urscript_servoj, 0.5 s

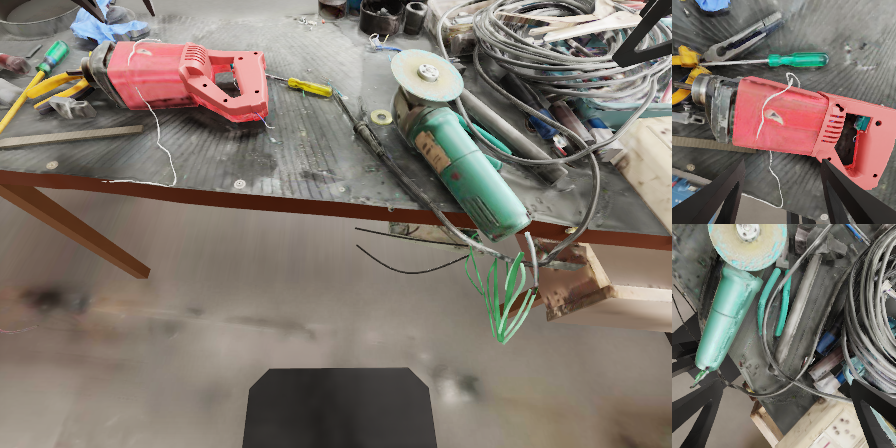R joints -84 65 66 -109 -96 5 88, 513 -269 182, 23 27 -94, 76 -65 0, 99. L joints 107 -42 -106 88 110 60 -70, 643 287 137, 18 6 -98, 28 -96 0, 58. Torso joints 12. Base. Camera 217 25 329, 50 -1 -87, -1 -100 1
servoj([-1.4724, 1.1358, 1.1485, -1.9111, -1.6742, 0.0848, 1.5407]) # right
rq_move(2) # right
servoj([1.8644, -0.7294, -1.8563, 1.5364, 1.9216, 1.0509, -1.2259]) # left
rq_move(108) # left
set_torso([0.012])
set_base([0.000, 0.000, 0.0000])

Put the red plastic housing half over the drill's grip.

servoj([1.8748, -0.7353, -1.8607, 1.5430, 1.9174, 1.0495, -1.2273]) # left
rq_move(105) # left
set_base([0.000, 0.000, 0.0001])
